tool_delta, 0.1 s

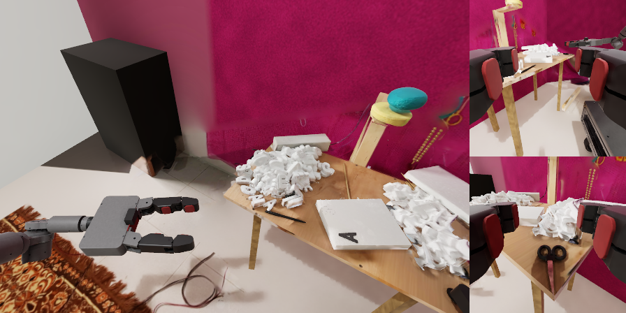R 635 625 208, -13 8 99, 99 0 13, 106. L -128 590 378, 100 1 2, 2 4 -100, 106. Base. Camera 718, 0 65 76, 100 0 0

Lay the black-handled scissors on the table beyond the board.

R496500501500500500500 L500500500 B500500500
